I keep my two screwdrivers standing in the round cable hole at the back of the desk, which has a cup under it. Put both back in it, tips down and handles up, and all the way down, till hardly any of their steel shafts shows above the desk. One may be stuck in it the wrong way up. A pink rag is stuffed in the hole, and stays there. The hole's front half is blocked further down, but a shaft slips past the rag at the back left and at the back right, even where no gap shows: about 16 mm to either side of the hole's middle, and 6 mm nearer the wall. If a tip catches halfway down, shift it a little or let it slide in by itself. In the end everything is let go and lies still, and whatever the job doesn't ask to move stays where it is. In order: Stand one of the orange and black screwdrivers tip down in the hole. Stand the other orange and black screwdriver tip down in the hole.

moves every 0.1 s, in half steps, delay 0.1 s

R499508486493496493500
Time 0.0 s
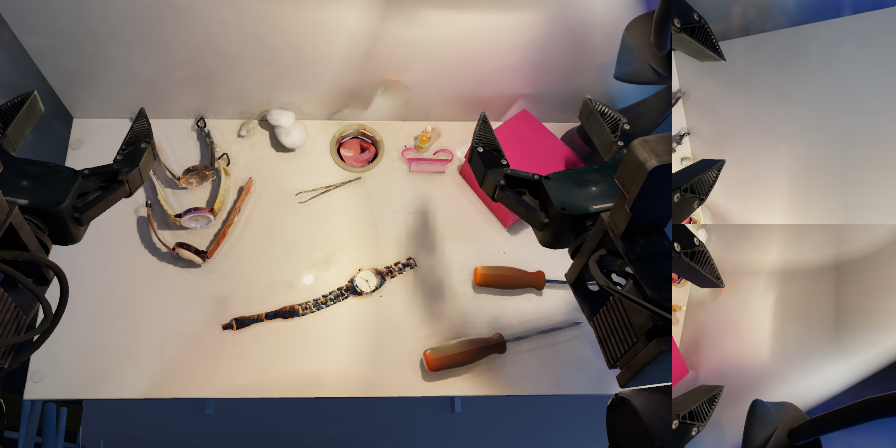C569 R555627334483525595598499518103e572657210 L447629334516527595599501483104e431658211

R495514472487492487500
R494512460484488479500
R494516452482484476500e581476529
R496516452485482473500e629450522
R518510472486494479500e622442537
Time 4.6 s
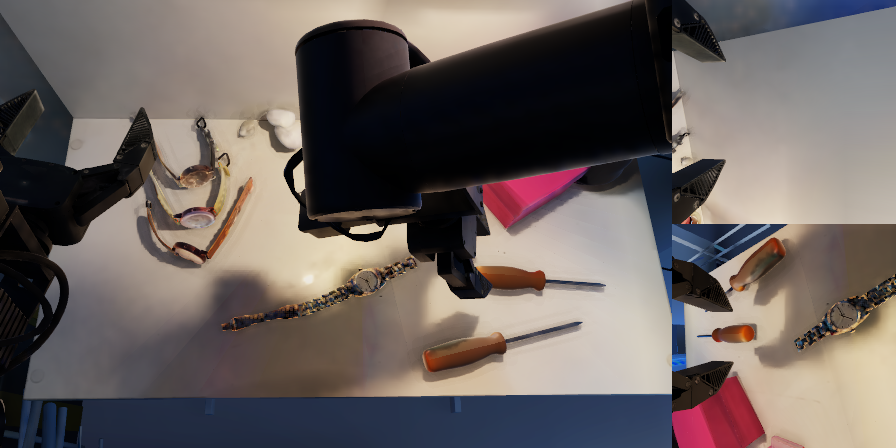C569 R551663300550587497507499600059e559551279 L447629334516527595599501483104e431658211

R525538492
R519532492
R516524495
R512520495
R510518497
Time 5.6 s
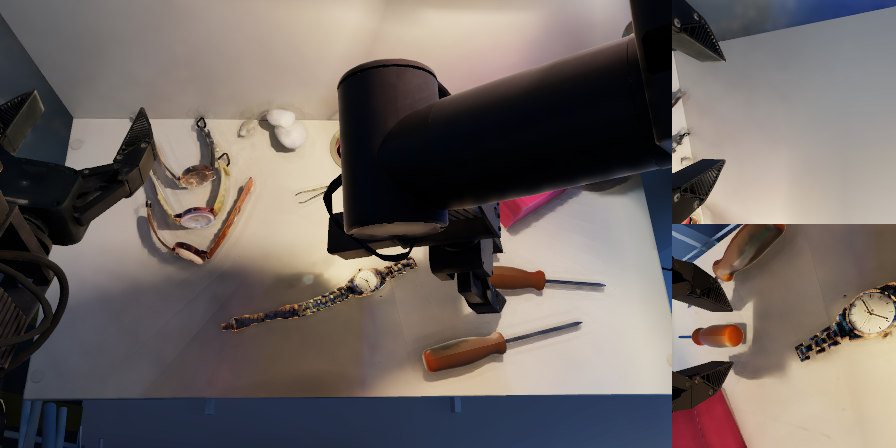C569 R558674298550586497506500600059e563557281 L447629334516527595599501483104e431658211

R504508500500498502460
R502504500500498502460
R500500498500500500460
R500500496498502500469
R500502496498500500472
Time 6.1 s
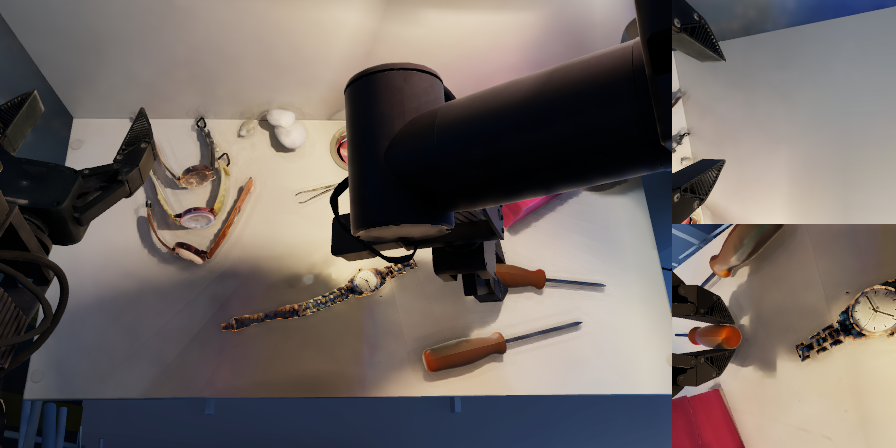C569 R558675299550587497505500600029e564558281 L447629334516527595599501483104e431658211

R502502500500500500472
R502502500500500500472
hold
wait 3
R500480500
R500460500
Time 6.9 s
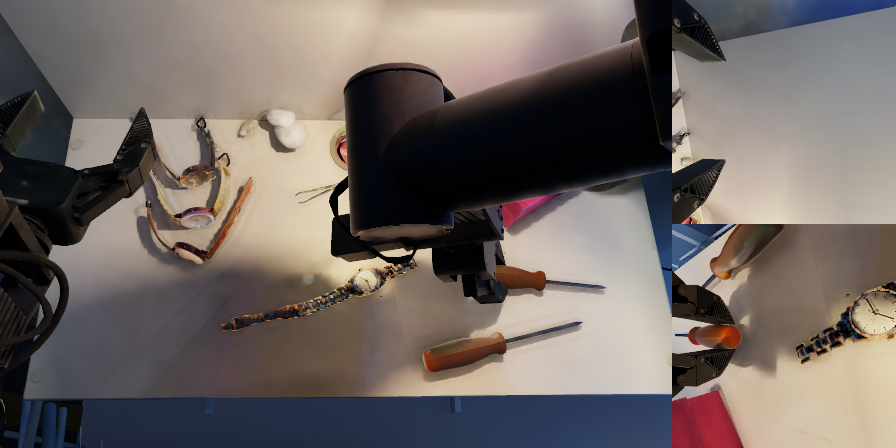C569 R558675298550587497506501600029e565557281 L447629334516527595599501483104e431658211

R497436506507506507490
R495424511513510513490
R492426517518514518490
R486432519520516524490
R482444522523518526490e553444449
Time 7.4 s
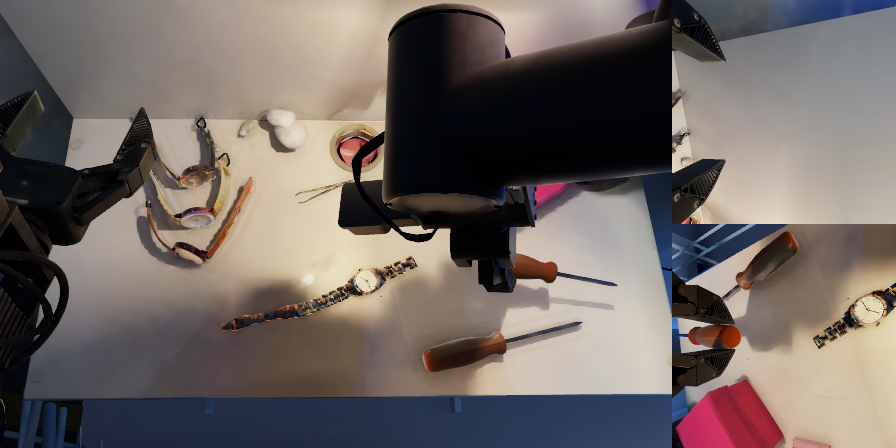C569 R557661299540592500514494599029e573547275 L447629334516527595599501483104e431658211

R478450524523520528490e548450449
R482454526523520526490
R478458526523520526490
R472460527521518526490
R471460529521518526490
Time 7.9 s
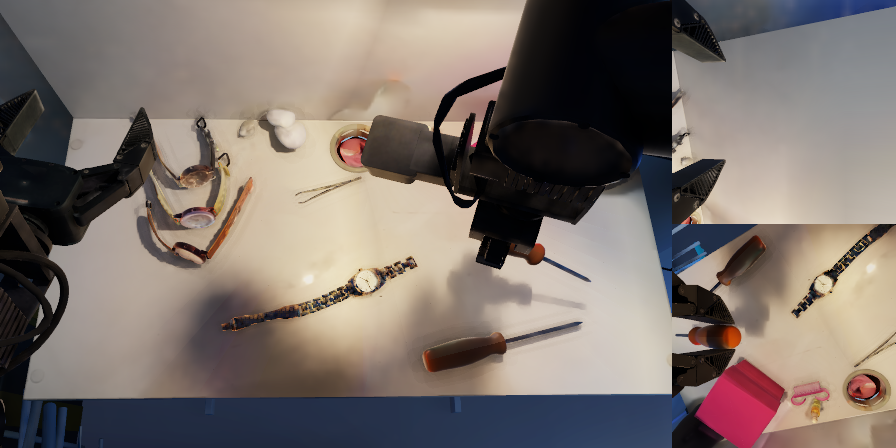C569 R551650304518597513534481592029e587538264 L447629334516527595599501483104e431658211

R469460531523520526490
R469462531523520526490
R467464531521518526490
R465466531521518528490
R463468532521518528490
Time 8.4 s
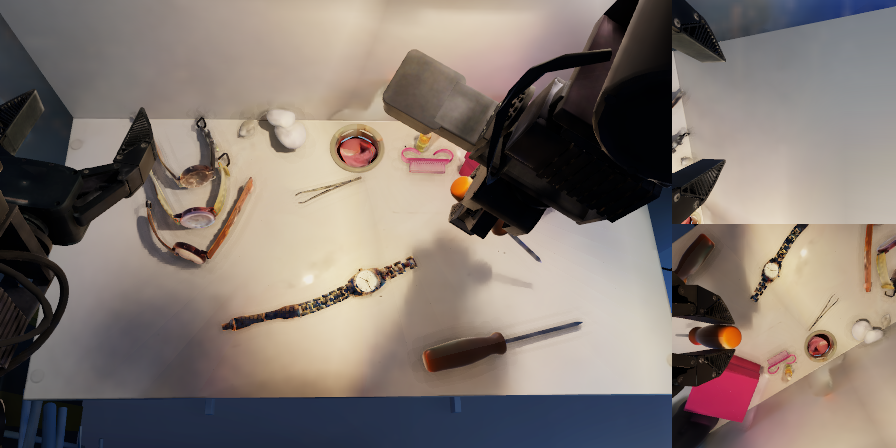C569 R542641312499595531554475580029e598538256 L447629334516527595599501483104e431658211

R463470532521520526490
R461472534521520526490
R459474534521518526490e534534495
R457478532519518528490e532540501
R451482531519516528490
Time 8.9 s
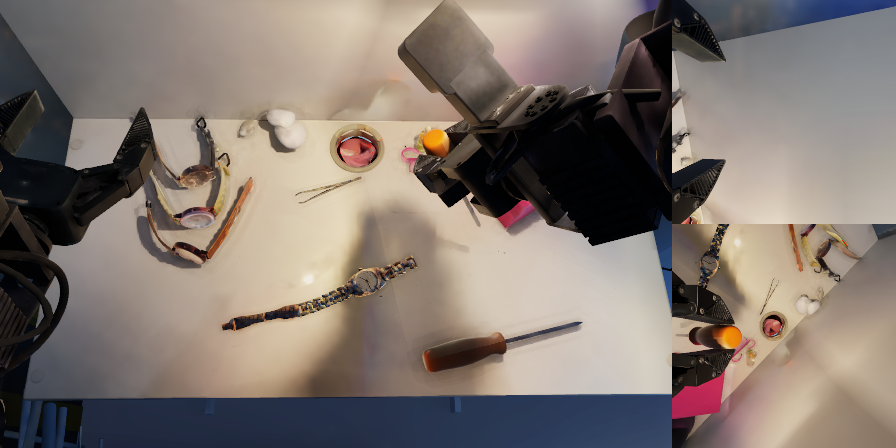C569 R532634321484585550573476564029e607544253 L447629334516527595599501483104e431658211

R451484533519516526490
R451486533519516526490
R451490535519518528490
R449494535519518528490
R449500535517516527490
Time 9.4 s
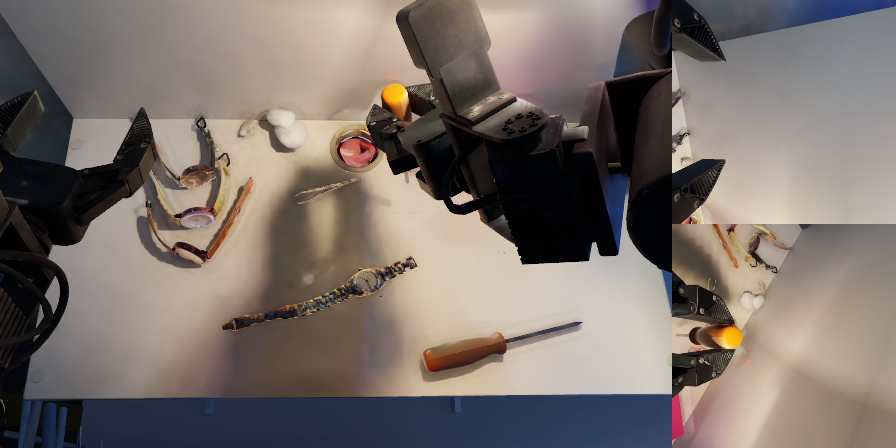C569 R520629332475568569588485546029e609552257 L447629334516527595599501483104e431658211

R449504533516514525490
R461518536512512519490e478556546
R471532533507508513490e482554540
R486524525503506508490
R494522519
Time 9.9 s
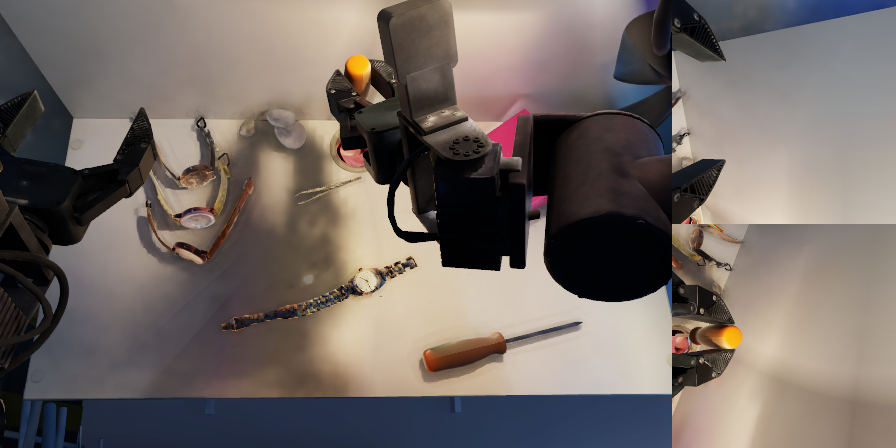C569 R511631341473554580594496534029e605563266 L447629334516527595599501483104e431658211

R500516522
R502518520
R501518516502500502490
R499512514
R501510508
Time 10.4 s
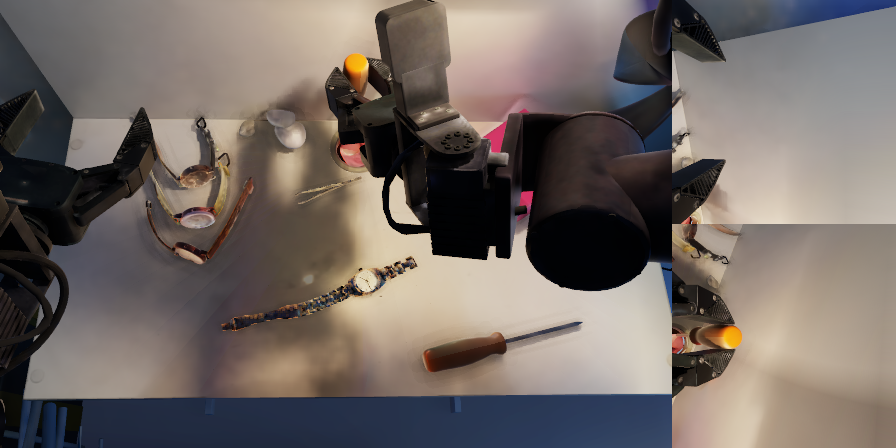C569 R512636345473554580594496534029e603566268 L447629334516527595599501483104e431658211

R499506510
R499508510
R501510512
R501508510
R499502506
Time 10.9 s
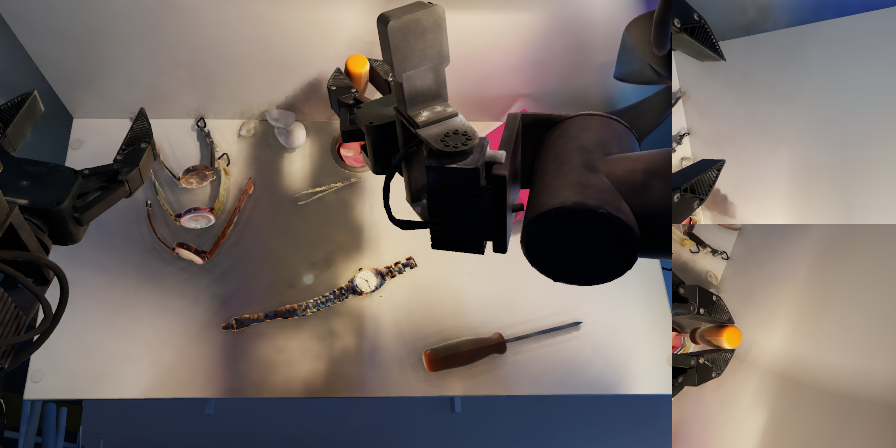C569 R512638347473554580594497534029e603567269 L447629334516527595599501483104e431658211

R496498502
R496498502
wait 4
R498508502498500500504
R495516507
R495532507
R496544504
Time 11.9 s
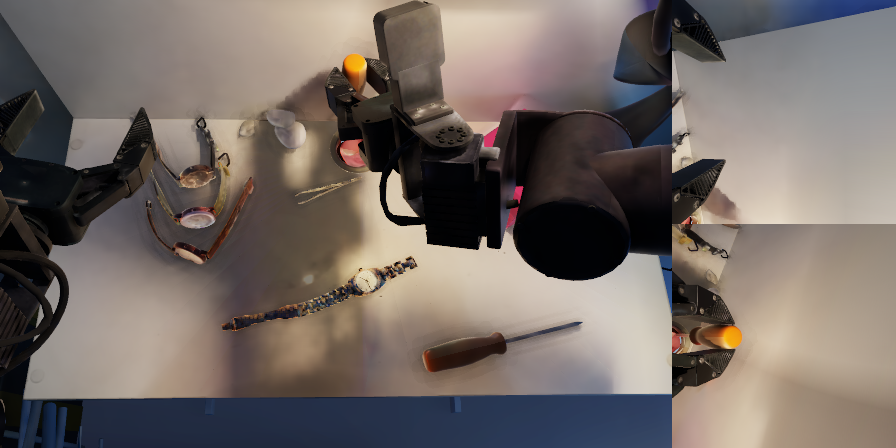C569 R511640349473554580594497534029e602569270 L447629334516527595599501483104e431658211

R502558500
R502560498
R502558496
R502554496e500542504
R502546498e502538502
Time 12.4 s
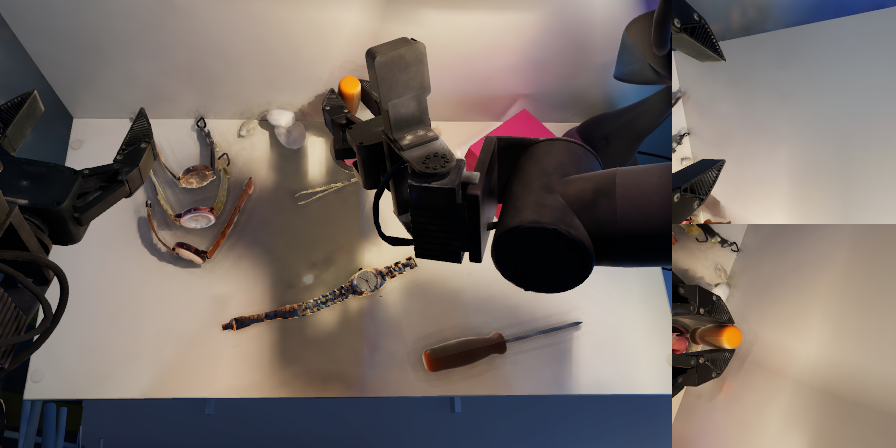C569 R511652349473553580594497534029e599575273 L447629334516527595599501483104e431658211

R504542498
R502536500
R502532498
R502524498
R502520498
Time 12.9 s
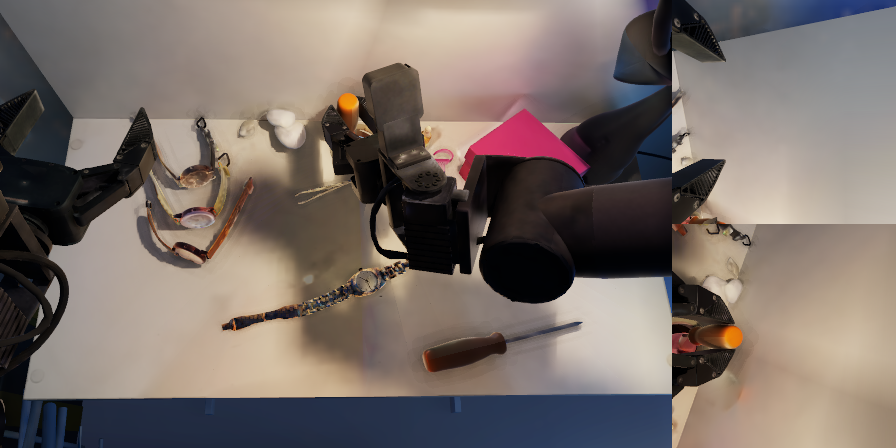C569 R511661349473554580594497534029e598582274 L447629334516527595599501483104e431658211

R500518500
R502518498
R502516498
R502514500
R500516498
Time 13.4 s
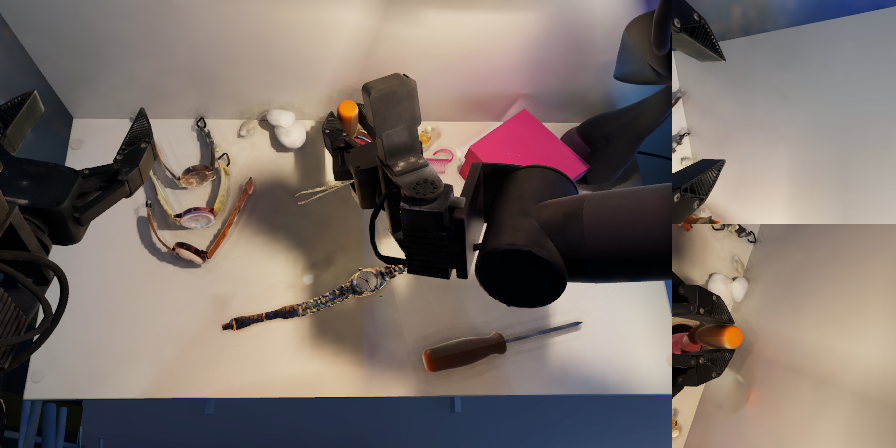C569 R511664349473554580594497534029e597584275 L447629334516527595599501483104e431658211

R500514498
R500514496
R499512494
R499512494
R499512494
R499512494
R499512494
R499512494
R499512494
R499512494
R499512494
R499510494
R499510494
R499510494496498500519
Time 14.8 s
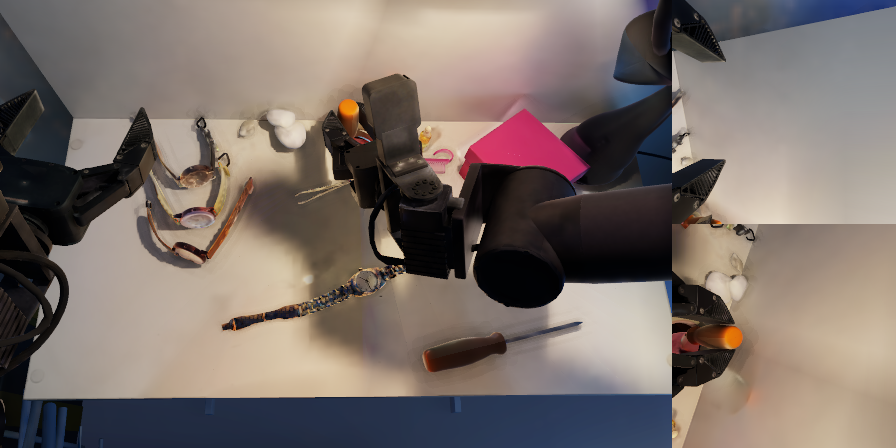C569 R511665350473553580594497533029e597585275 L447629334516527595599501483104e431658211

R499512494496498500519
R504508496498500498515
R504504498500500498506
hold
hold
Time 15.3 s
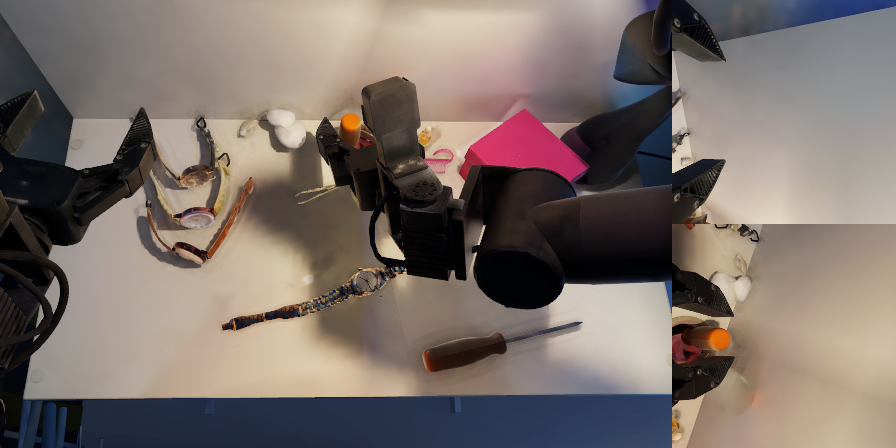C569 R511666349473554579594497534047e597585275 L447629334516527595599501483104e431658211

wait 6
R506484483500500500511
R513466467500500500511
R518450452500498498508
R519444444498496496500
R517452446493490489500
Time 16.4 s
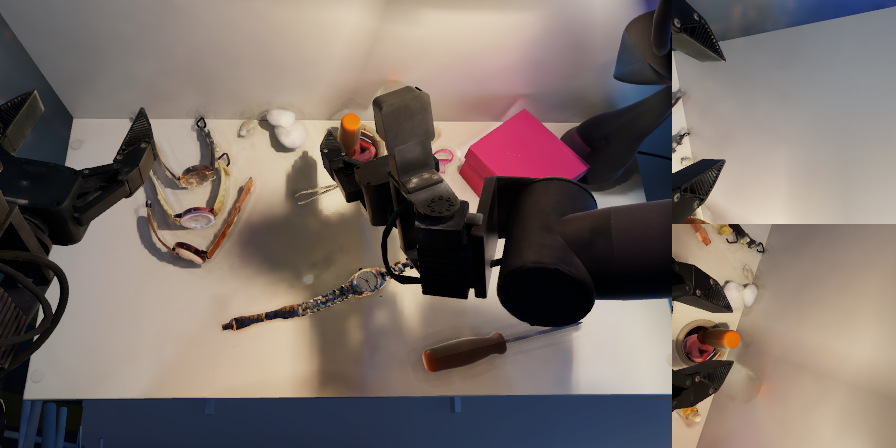C569 R514660341472556578594497535057e602580271 L447629334516527595599501483104e431658211

R516460452490484481500
R512464457490478477500e523450472
R512468461490476475500e516452474
R513468463490478475500
R511468463489478473500
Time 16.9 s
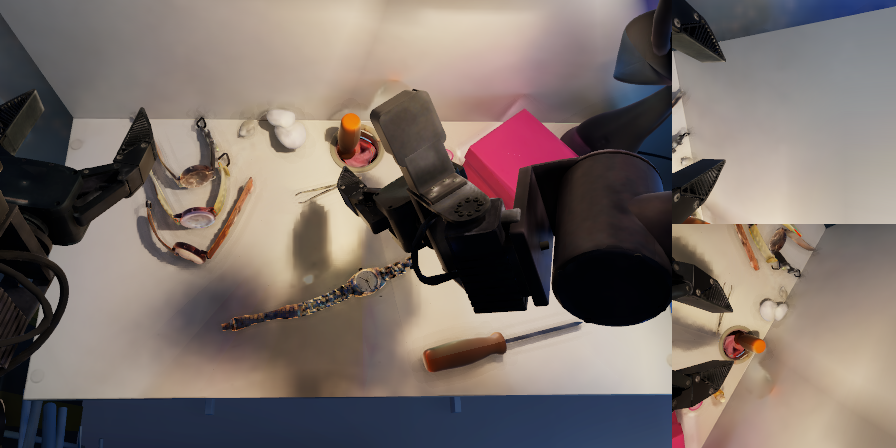C569 R518654327473570566584484552057e608568264 L447629334516527595599501483104e431658211

R508470461489476473500
R508472461489474473500
R510476461489476473500
R511476465489478473500e476456498
R511480463487476473500e470460503
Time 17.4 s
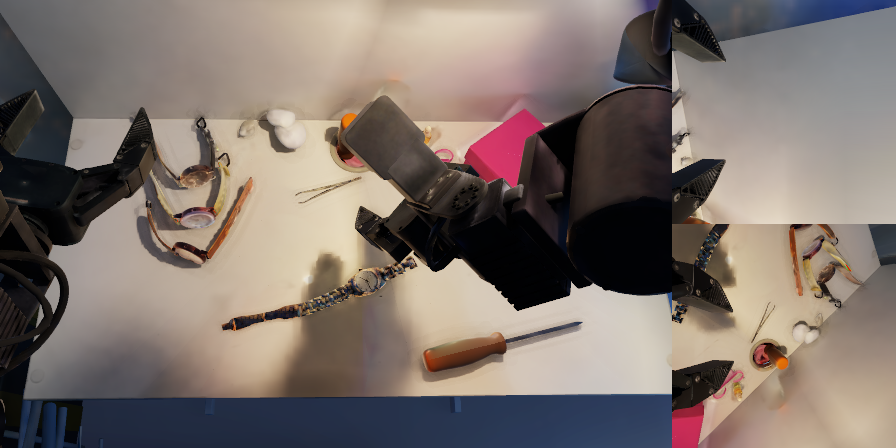C569 R521650316478583552567475569057e605555262 L447629334516527595599501483104e431658211

R507482463488476475500
R509486463489476473500
R511488463489476473500
R510492461487476473500
R510494461487476473500
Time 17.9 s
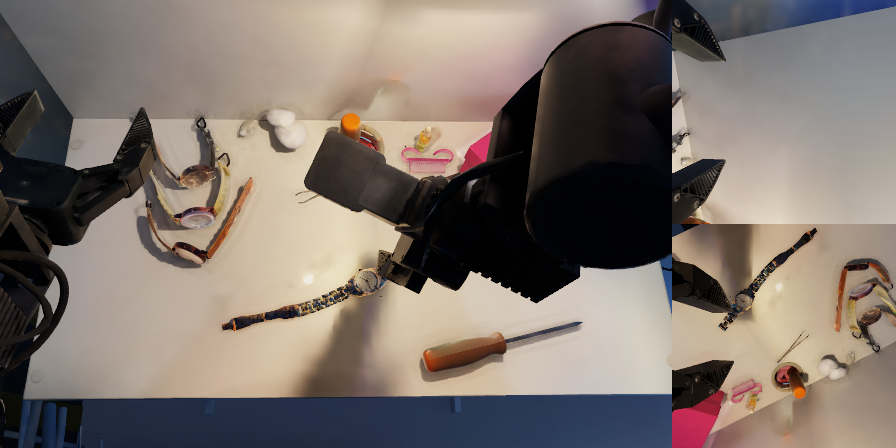C569 R525648303492593535541471587057e594544264 L447629334516527595599501483104e431658211

R508496459487476473500
R508498459487476473500
R508500459487476473500e444490519
R508502459487476473500e444496521
R508508455485476473500
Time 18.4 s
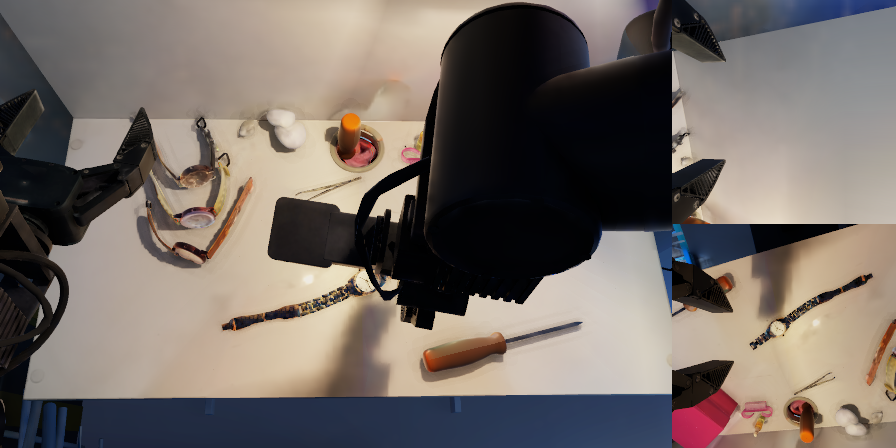C569 R529648291510597523514476596057e581538267 L447629334516527595599501483104e431658211

R508510455485476473500
R508512455485476473500
R508514455485476473500
R508516455483476473500
R508516455486476475500
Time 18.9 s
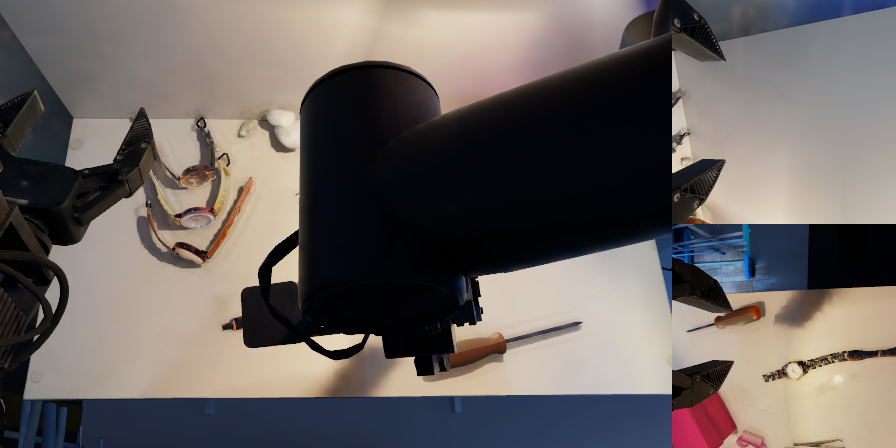C569 R533651280531594514489489599057e565538271 L447629334516527595599501483104e431658211

R501512472491486485500e450498501
R502520484495492490500e462498498
R503524492497494494500
R505526487495494494500
R501524488496494496500
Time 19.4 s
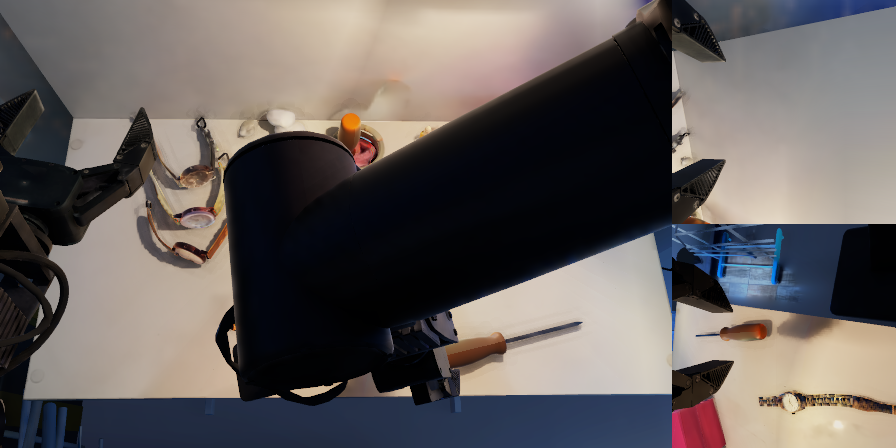C569 R535655274540591511478497598057e554540273 L447629334516527595599501483104e431658211

R499516492
R498516496
R496516498e486504501
R498518496e486506503
R500516498500500498500
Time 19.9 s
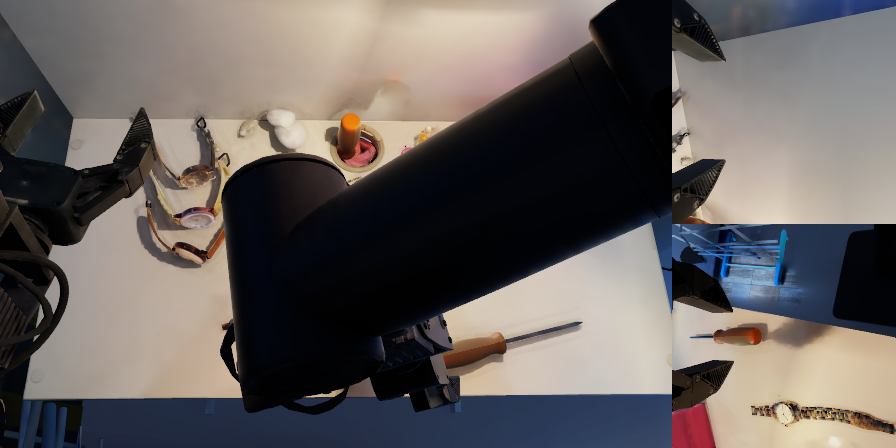C569 R535659273542590511476500597057e552543274 L447629334516527595599501483104e431658211

R498518498
R496512498
R496506498
R494504499
R494504499
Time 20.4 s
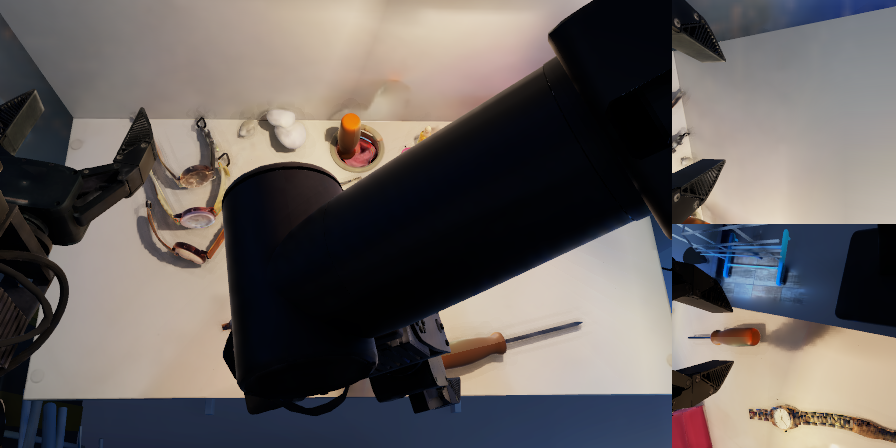C569 R536661273543589511476500597057e550544275 L447629334516527595599501483104e431658211

R494502499
hold
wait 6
R506518501
R510536503
R518542502498498500500
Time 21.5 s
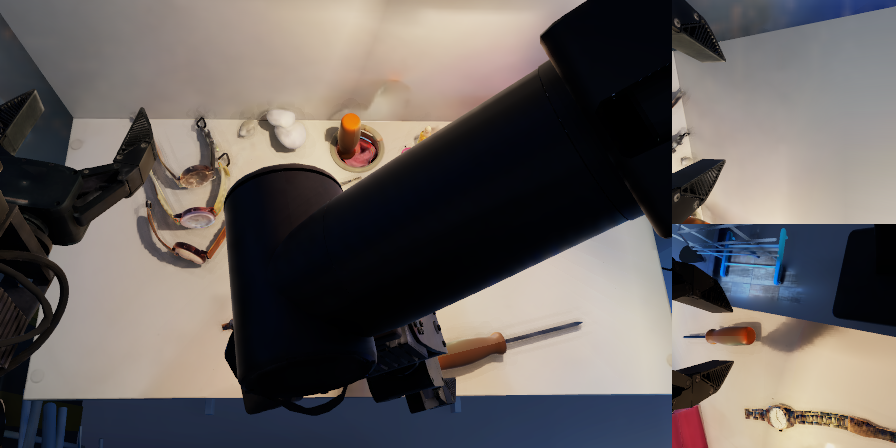C569 R535664273542590511476499597057e550545275 L447629334516527595599501483104e431658211

R516536502e516538523
R516528499
R514520499
R510516503
R508516503e511524511
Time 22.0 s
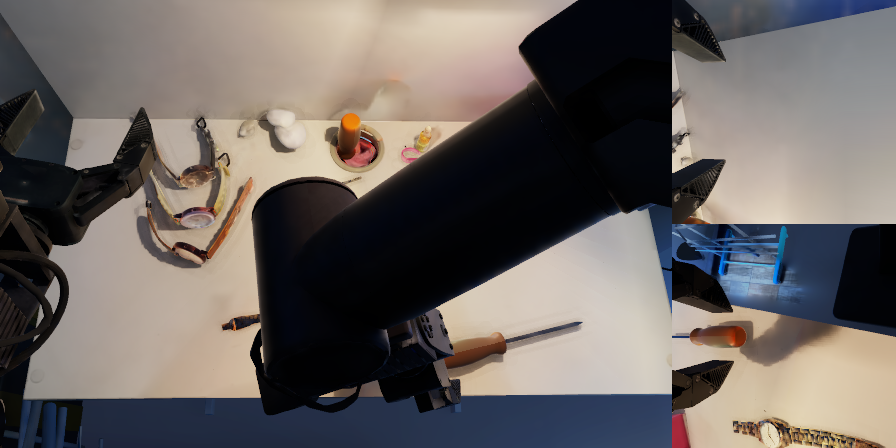C569 R538671273542590511475500597057e551552279 L447629334516527595599501483104e431658211

R510514503e515526513
R512512499
R508508501
R508508503
R508508503
